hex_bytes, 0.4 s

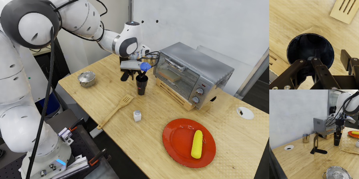R 12 615 697, 6 100 0, -98 6 21, 42. Camera 732, 0 71 70, 100 0 0

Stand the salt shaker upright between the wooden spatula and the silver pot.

B9D71A7587C17F15BD53B
